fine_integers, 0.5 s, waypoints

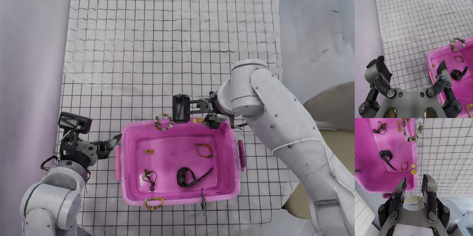R 514 -64 240, -2 25 -97, 100 5 0, 41. L 455 234 244, 79 -14 -60, -17 -99 0, 121. Camera 317 36 996, 24 -3 -97, 5 -100 4
51350,-6357,23958,-20319,-21309,-2546,4112,45483,23364,24390,27289,-2329,13712,12060

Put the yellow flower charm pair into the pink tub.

51387,-6413,19044,-20368,-21278,-2541,4003,45483,23364,24390,27289,-2329,13712,12060
